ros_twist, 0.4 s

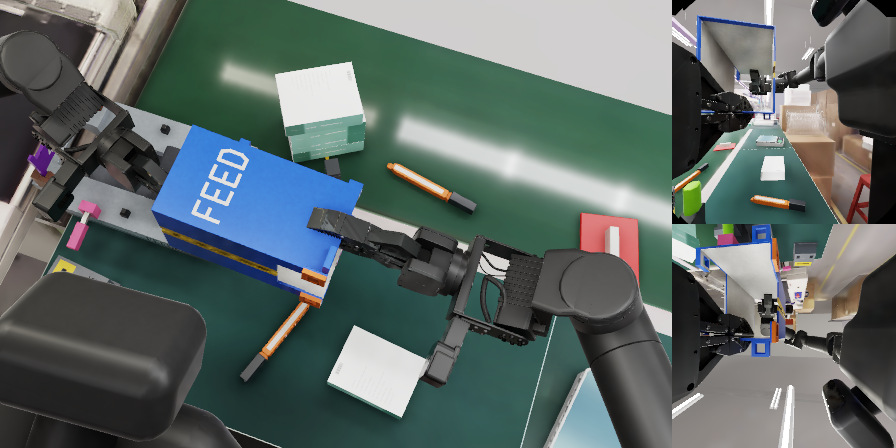R 311 -102 419, 1 100 7, 0 -7 100, 4. L 309 52 293, -28 -96 -7, 0 7 -100, 4. Camera 51 -217 1200, 32 11 -94, 34 -94 0

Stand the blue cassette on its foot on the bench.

right_twist: {linear: {x: 0.005, y: -0.009, z: 0.000}, angular: {x: 0.00, y: 0.00, z: -0.01}}
right_gripper: {position: 0.043}
left_twist: {linear: {x: 0.000, y: 0.000, z: -0.003}, angular: {x: 0.00, y: 0.00, z: 0.00}}
left_gripper: {position: 0.000}
